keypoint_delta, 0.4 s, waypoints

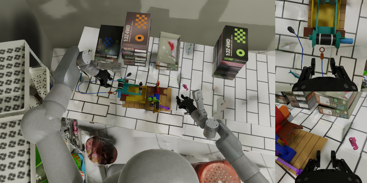R 254 1162 439, -41 45 79, 91 17 37, 23. L -130 1083 497, 43 90 -1, -2 0 -100, 33. Camera 1236, 1 93 38, 100 -2 0

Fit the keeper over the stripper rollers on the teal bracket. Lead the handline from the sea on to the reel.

R552501608494547458495531478 L487610498499500494499500503
